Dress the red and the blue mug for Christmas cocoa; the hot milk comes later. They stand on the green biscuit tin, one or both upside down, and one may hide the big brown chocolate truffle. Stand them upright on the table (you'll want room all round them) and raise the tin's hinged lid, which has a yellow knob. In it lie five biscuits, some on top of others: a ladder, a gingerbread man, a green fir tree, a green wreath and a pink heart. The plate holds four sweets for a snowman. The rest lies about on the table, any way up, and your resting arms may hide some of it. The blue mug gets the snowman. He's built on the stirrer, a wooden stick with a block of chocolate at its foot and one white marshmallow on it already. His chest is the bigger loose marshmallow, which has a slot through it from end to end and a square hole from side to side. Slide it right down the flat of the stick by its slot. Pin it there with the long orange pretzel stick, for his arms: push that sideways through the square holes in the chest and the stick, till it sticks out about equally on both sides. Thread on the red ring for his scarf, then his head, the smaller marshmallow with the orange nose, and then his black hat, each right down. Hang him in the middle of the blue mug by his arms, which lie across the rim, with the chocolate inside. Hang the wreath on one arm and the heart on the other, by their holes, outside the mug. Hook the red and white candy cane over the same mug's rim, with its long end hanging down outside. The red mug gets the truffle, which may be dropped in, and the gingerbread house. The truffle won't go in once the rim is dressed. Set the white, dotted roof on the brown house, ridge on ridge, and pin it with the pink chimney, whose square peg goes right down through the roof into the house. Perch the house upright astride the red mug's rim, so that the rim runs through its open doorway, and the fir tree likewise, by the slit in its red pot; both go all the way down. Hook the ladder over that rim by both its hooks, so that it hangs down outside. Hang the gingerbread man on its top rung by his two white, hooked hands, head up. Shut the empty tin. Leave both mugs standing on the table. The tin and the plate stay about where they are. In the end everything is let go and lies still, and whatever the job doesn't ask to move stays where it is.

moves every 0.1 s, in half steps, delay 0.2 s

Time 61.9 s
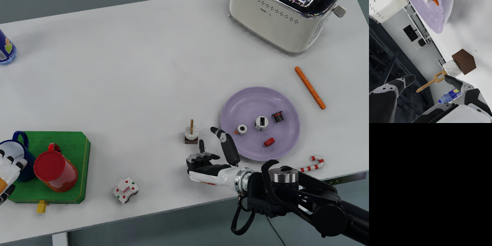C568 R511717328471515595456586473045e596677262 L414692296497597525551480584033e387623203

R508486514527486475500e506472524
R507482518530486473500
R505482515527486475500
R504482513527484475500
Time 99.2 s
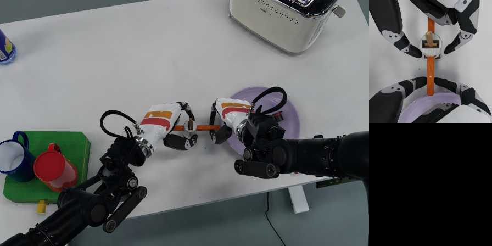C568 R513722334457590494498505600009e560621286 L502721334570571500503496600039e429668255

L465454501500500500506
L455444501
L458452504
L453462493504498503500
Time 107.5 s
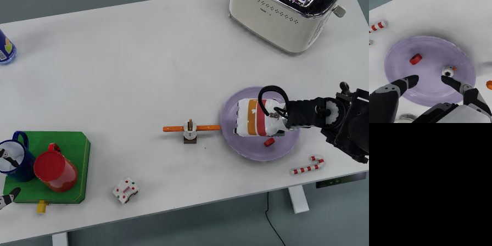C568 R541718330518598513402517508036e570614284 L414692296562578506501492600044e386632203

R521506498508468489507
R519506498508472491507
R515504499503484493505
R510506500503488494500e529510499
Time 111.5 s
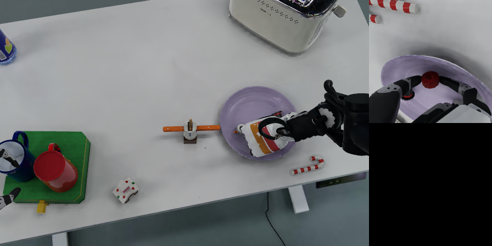C568 R550733330526592530413536467025e581629285 L414692296562578506501492600044e386632203

R479430484489522514490
R472444478486528518490
R472458478484530517490
R472466476482530517490
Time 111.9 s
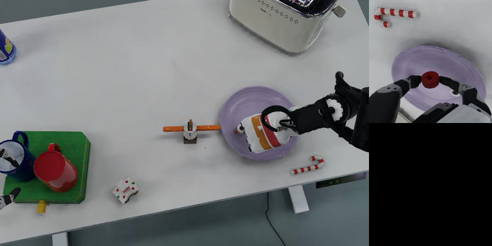C568 R547721327523595522408528474025e585622283 L414692296562578506501492600044e386632203

R471468480482530519490
R471472484482528519490
R472476486482528517490
R474478489480530517490
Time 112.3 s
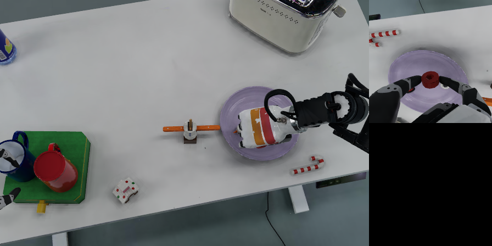C568 R541715322513599505401514493025e589620281 L414692296562578506501492600044e386632203

R473480491478530516490
R475482493478528516490
R474484495478528516490
R476486497478528516490
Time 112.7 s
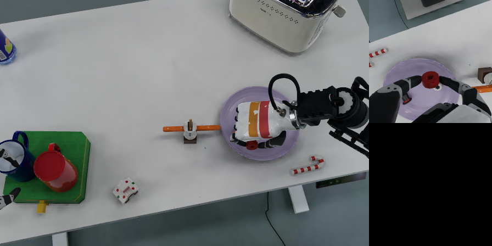C568 R535710320501599488401502513025e591620280 L414692296562578506501492600044e386632203

R476486499478528516490
R475488501478528516490
R475488501478528518490e517524497
R477488502476528518490e517528495
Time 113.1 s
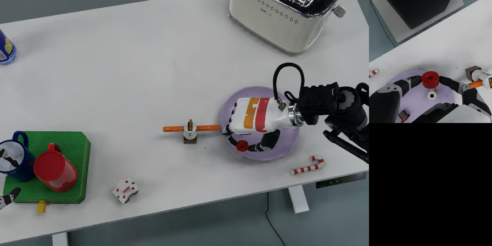C568 R529707319485595473406494533025e592622280 L414692296562578506501492600044e386632203

R477490504474528517490
R476490506477526516490
R476492506477524516490
R474492507474524517490
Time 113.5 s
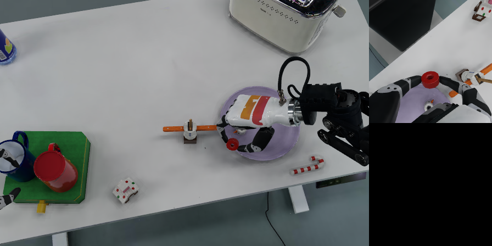C568 R523705319467586462415490552025e595627280 L414692296562578506501492600044e386632203

R474494509474524517490
R474494509474524517490e506534499
R474494509474524517490e509536498
R475494513474524517490
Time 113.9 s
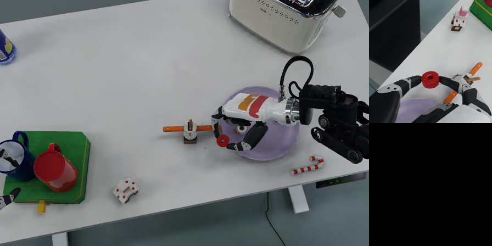C568 R518703320449573454427492568025e595631280 L414692296562578506501492600044e386632203

R475494513472522517490
R472494517472522519490
R473496521474522519490
R473500525474520519490
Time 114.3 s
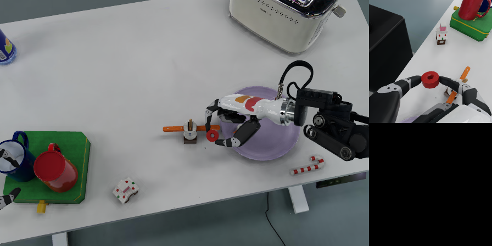C568 R512701323433556451440497580025e595637280 L414692296562578506501492600044e386632203

R472500529474520519490
R473502531476518518490
R479502526481516515490e484540501
R483504523484512511490e488534500
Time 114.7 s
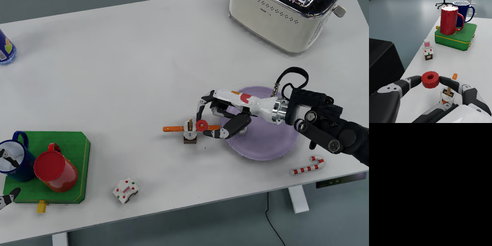C568 R506700328419536454453506588025e592644281 L414692296562578506501492600044e386632203

R491502515490508508490
R494508511495506505490
R494510509495504503490
R494510509493504505490
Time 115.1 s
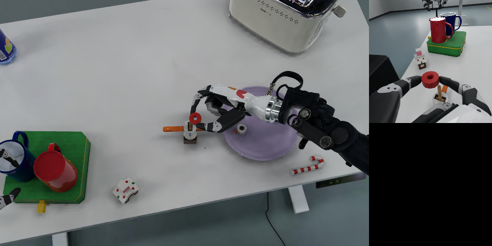C568 R503701332413525457459511590025e589649282 L414692296562578506501492600044e386632203

R494508509493504505490
R494510509495504505490
R492510509495504505490
R495506505
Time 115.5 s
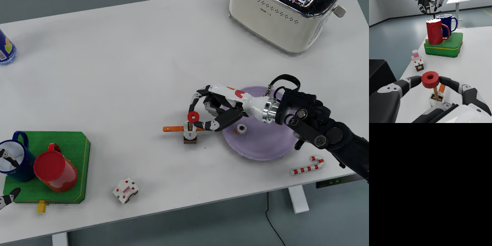C568 R502703334411521459461514591025e587652282 L414692296562578506501492600044e386632203

hold
hold
hold
hold
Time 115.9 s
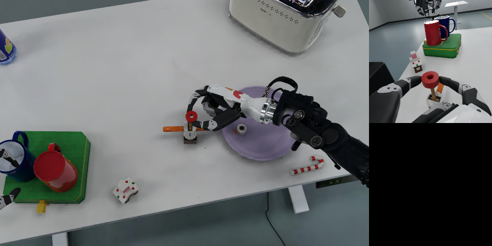C568 R502704334411518459462515591025e585654282 L414692296562578506501492600044e386632203

hold
R498502500504496503490
R496506499505492505490
R498516500504494503490
R500524498
R500524498
R500524498
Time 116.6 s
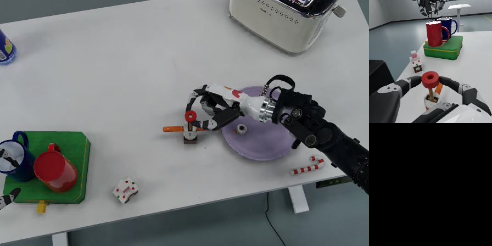C568 R501705335411517457458511590025e582657282 L414692296562578506501492600044e386632203

R500524498
R500526498
R500524498e492526490
R500522498e494524491
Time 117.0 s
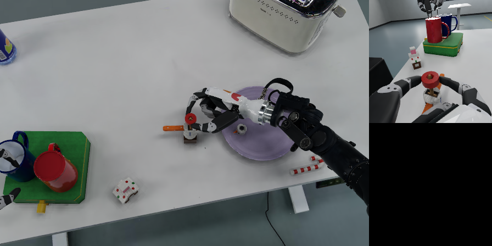C568 R501709335411517457458511590025e579660282 L414692296562578506501492600044e386632203

R500514500
R500514498
R500514498
R500516500
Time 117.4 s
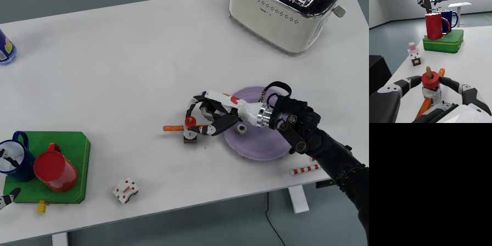C568 R501713334412517457458512590025e577664280 L414692296562578506501492600044e386632203

R500514498
R500512498
R500508498
R500504498
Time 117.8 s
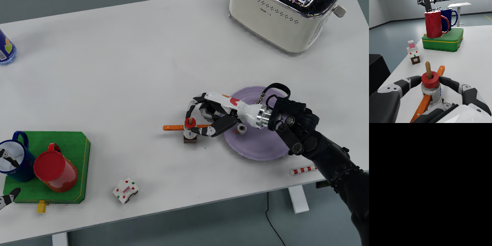C568 R501715335411517457458512590025e575666280 L414692296562578506501492600044e386632203

R500502498500500500522
R500502498500500500522
R502502498500500498517
R502502500500500498505
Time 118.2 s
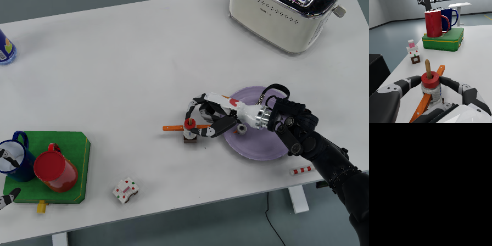C568 R501715334411517457458512590029e574666280 L414692296562578506501492600044e386632203

R502500500
hold
hold
hold
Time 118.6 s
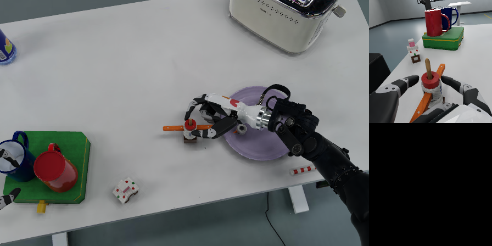C568 R501716334412517457458512590034e575666280 L414692296562578506501492600044e386632203

hold
hold
hold
R509490506500500502508
R520478510500500502508
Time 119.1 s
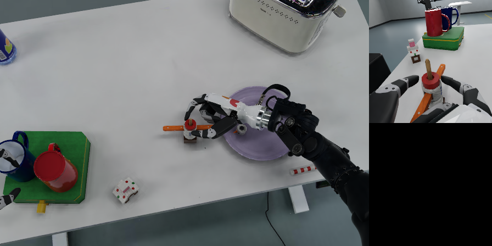C568 R501716334412518457458512590034e576665280 L414692296562578506501492600044e386632203

R543462519503500494506
R557452521506498489500
R558476517514496478500
R549508510518494469500
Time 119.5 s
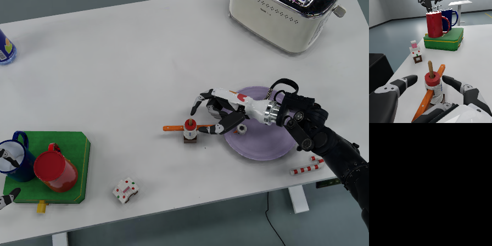C568 R507711336412520456458512590038e580662281 L414692296562578506501492600044e386632203

R544520503519494465500
R544520505521494465500e534476494
R544520505521492467500e530480494
R544516506520494471500
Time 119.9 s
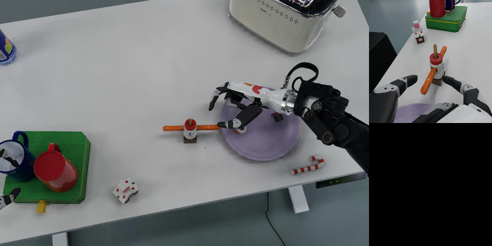C568 R517712338421544457457510590038e587653281 L414692296562578506501492600044e386632203

R544520505519494467500
R544520503519494465500
R540518502518494469500
R534516503518494473500
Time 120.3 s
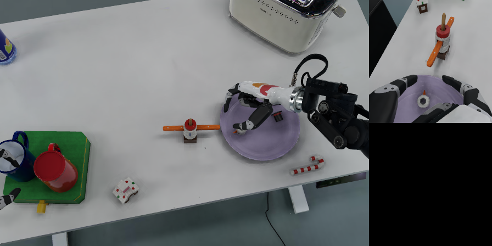C568 R526716339436567462455508589039e592648280 L414692296562578506501492600045e386632203

R526514501512494480500
R518514500509496485500
R515516499506498489500
R509516498504498491500
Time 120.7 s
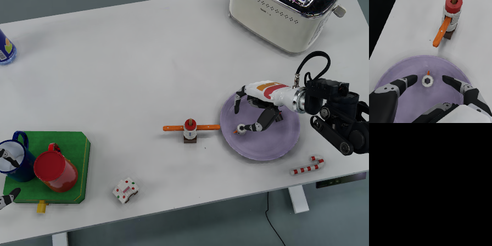C568 R532720340451581468453506588039e595644280 L414692296562578506501492600045e386632203

R508514500504498491500
R506512499505498493500
R507514497503498493500
R509516496503498493500
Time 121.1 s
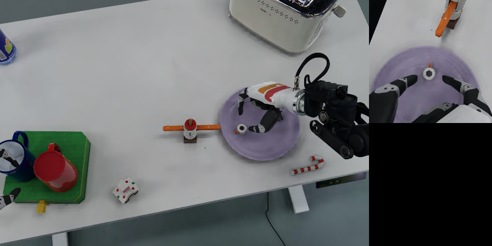C568 R535722340456585471452506588039e595643280 L414692296562578506501492600045e386632203

R505510497
R501504496
R502504498
R502504498
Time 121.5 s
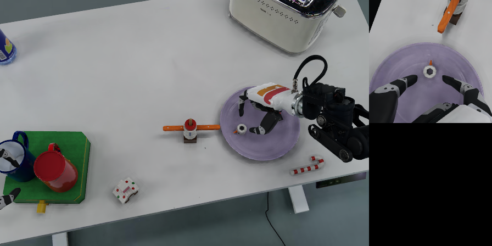C568 R535724340460587472452505587039e595643280 L414692296562578506501492600045e386632203

R502504498
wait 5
R496514497
R493524497502500498500
R491528494
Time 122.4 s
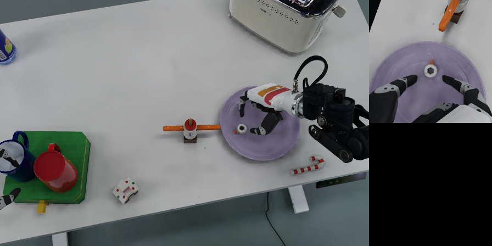C568 R536725340460587473452505587039e595644280 L414692296562578506501492600045e386632203

R493522495500502498500
R494518497
R494510497
R496510497500500500491
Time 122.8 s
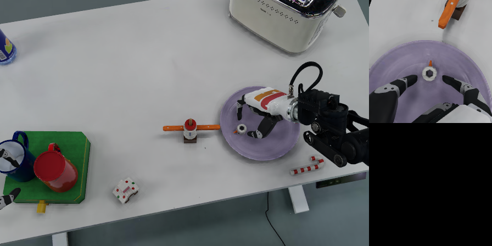C568 R535729339461588474453505588039e593646280 L414692296562578506501492600045e386632203

R498512498500500498491
R496516497
R494514497
R496508497500500500492
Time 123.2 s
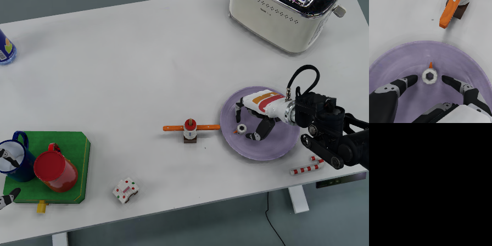C568 R534732339461588474453505588037e593648280 L414692296562578506501492600045e386632203

R498502498500500500492
R500500500500500500473
R500500500500500500476
R500500500500500500482
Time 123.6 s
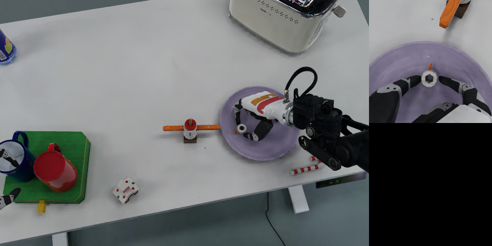C568 R534733339461589474453505588025e592648280 L414692296562578506501492600045e386632203

R500500500500500500482
R500500500500500500482
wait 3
R500478500
R500456500
R487426502
R477412502502498502490
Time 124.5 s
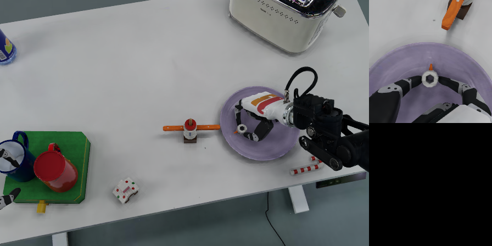C568 R534731338462589473452506588023e593647280 L414692296562578506501492600045e386632203

R453406499
R441410499502496502490
R422416491502492502490
R420422493502492502490
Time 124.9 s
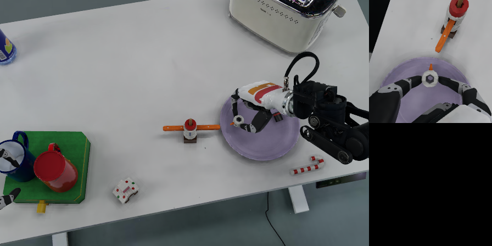C568 R528715338462588473452506587023e595638280 L414692296562578506501492600045e386632203

R421440489502492502490
R436458494502494502490e475498511
R449472492e480504508
R460478494
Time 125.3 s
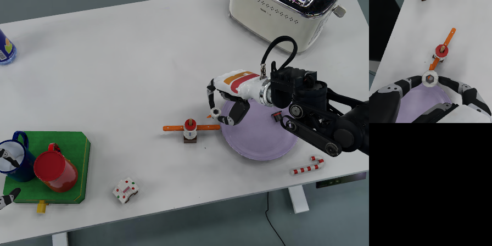C568 R514702336462588472448504585023e590633282 L414692296562578506501492600045e386632203

R474486495
R476494497502496500490
R478504496
R480506498
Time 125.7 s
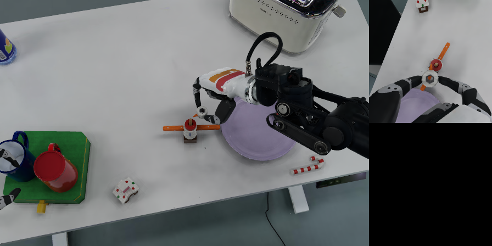C568 R507699335462588472447504585023e587633284 L414692296562578506501492600045e386632203

R484508499
R486508499
R486508497500498502490
R488508498
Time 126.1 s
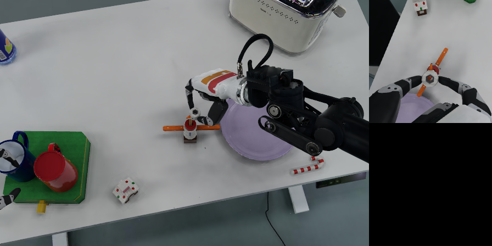C568 R503700335462588472446504584023e585634285 L414692296562578506501492600045e386632203

R490506498
R494502499
hold
hold
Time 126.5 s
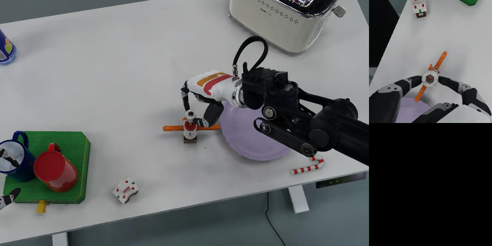C568 R501701334461588471445503583023e583635285 L414692296562578506501492600045e386632203

hold
R500506502
R502510502500500498490
R502516500
R500518498
R498520498
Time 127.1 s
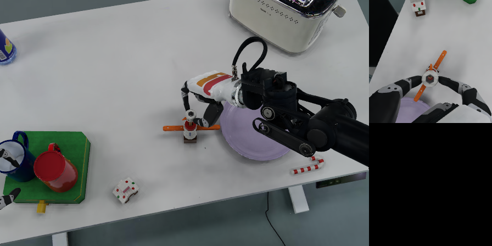C568 R501702335462588472445503584023e583636285 L414692296562578506501492600045e386632203

R498520498
R498520498
R500520498
R500514498
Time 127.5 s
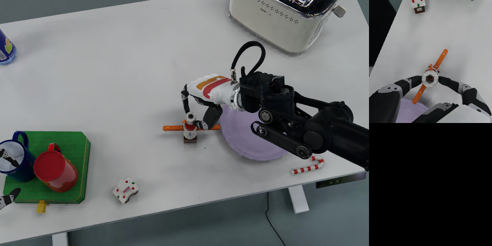C568 R501706335462588472445503584023e582638286 L414692296562578506501492600045e386632203

R498512500
R498512500
R498514498
R500512498
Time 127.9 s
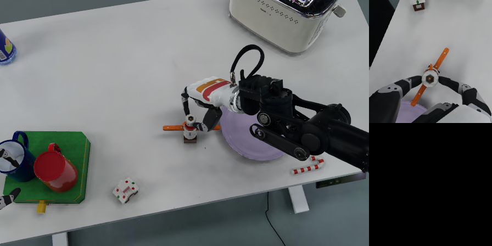C568 R501709335462588472445504584023e582639286 L414692296562578506501492600045e386632203

R500508498
R500504500
hold
R498502500500498500521
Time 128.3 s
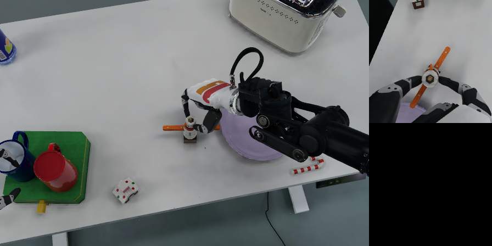C568 R502711335462588471445504584023e581640286 L414692296562578506501492600045e386632203

R498502498500498500521
R500500498498500500517
R500500498498500500505
hold
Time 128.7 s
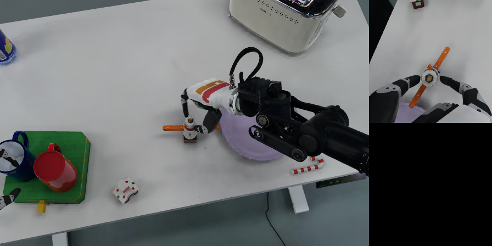C568 R501711335462588471445504583031e581640286 L414692296562578506501492600045e386632203

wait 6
R502484502502500500508
R507468505500500500508
R520450512503494496506
R531438516507488493500
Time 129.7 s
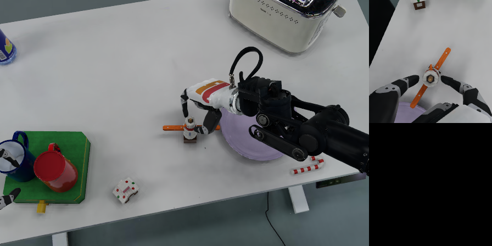C568 R502710334463588471445504583035e581639286 L414692296562578506501492600045e386632203

R539462518513480488500
R546496513516474483500
R549516510514470480500
R549516510514470480500
